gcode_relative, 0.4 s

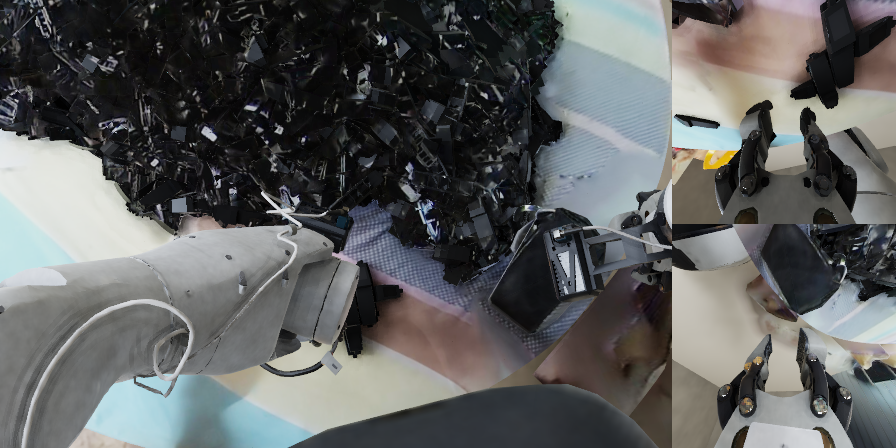R 277 -346 184, 0 0 -100, 99 -11 0, 35. L 315 12 49, 1 0 -100, -56 -83 0, 35. Camera 188 7 968, 25 -7 -97, -26 -97 0

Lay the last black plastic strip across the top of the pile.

T1 G91 G1 X0.0 Y0.0 Z0.0 A0.0 B0.0 C0.0 S35.7
T2 G91 G1 X17.2 Y42.5 Z-1.0 A-0.4 B0.1 C-15.8 S35.6
